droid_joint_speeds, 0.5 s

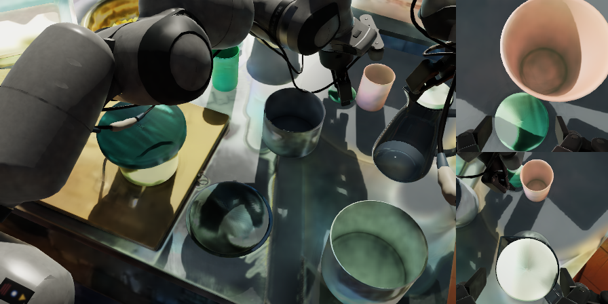R joints 22 18 -10 -109 13 136 -37, 645 -145 207, 15 13 -98, 65 -76 -1, 89. L joints 0 71 -30 -57 20 134 41, 781 24 15, 13 -27 -95, -89 -46 1, 79. Camera -57 -21 811, 56 23 -80, 39 -92 1

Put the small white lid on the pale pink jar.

[0.00, 0.00, -0.01, 0.00, 0.00, 0.00, 0.00, 0.00, 0.00, 0.00, 0.00, -0.01, 0.00, 0.00, 0.00, 0.12]
